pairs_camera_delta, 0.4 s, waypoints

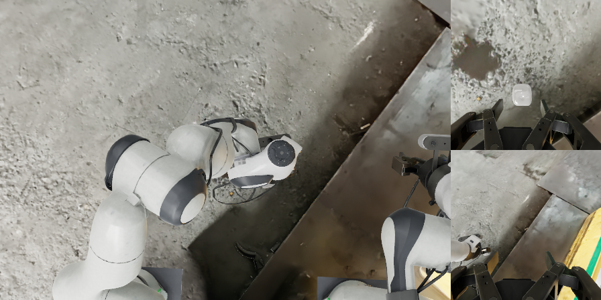R 439 17 1260, 4 -27 96, 100 5 -3, 87. L 134 86 1715, 0 22 98, 98 -17 3, 73. Camera 1760, 0 -22 -98

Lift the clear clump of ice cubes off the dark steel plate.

R: grip=+1 | L: position x=-3 y=+10 z=+49 rotation rx=-0.1 ry=-0.1 rz=+0.0 grip=-1
